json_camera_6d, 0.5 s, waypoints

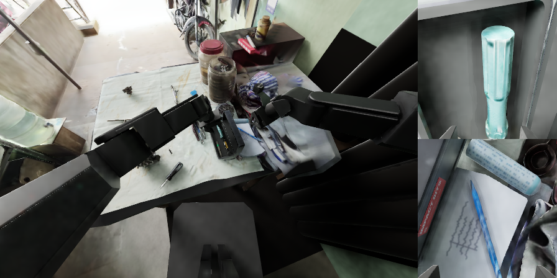R 196 -83 539, -24 15 96, 81 -51 28, 56. L 40 -43 639, 45 55 70, 88 -40 -25, 36. Base. Camera 580, -1 -50 -87
{"right": {"position": [0.196, -0.083, 0.539], "rotation": [-0.530, -0.848, 0.003, 0.814, -0.508, 0.283], "gripper": 0.056}, "left": {"position": [0.040, -0.043, 0.639], "rotation": [-0.138, -0.736, 0.663, 0.883, -0.395, -0.255], "gripper": 0.036}, "base": [0.000, 0.000, 0.000]}

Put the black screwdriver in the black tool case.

{"right": {"position": [0.196, -0.083, 0.539], "rotation": [-0.531, -0.847, 0.003, 0.813, -0.508, 0.284], "gripper": 0.058}, "left": {"position": [-0.008, -0.016, 0.597], "rotation": [0.014, -0.790, 0.613, 0.938, -0.202, -0.282], "gripper": 0.054}, "base": [0.000, 0.000, 0.001]}
